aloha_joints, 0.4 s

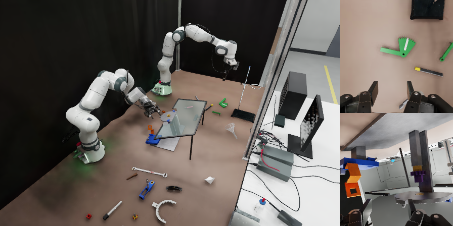R joints 85 50 8 -94 -65 70 -17, 237 -45 150, 85 -52 -5, 52 82 25, 62. L joints 9 12 -1 -104 2 113 6, 597 636 281, -5 2 -100, 4 -100 -2, 51. Camera 954 -1103 1122, -39 70 -60, 88 48 0
[0.159, 0.203, -0.015, -1.810, 0.039, 1.973, 0.098, 0.58, 1.484, 0.865, 0.145, -1.649, -1.138, 1.216, -0.290, 0.70]

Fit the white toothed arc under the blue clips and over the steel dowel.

[0.159, 0.203, -0.015, -1.810, 0.039, 1.973, 0.098, 0.57, 1.485, 0.755, 0.166, -1.708, -0.970, 1.149, -0.097, 0.70]
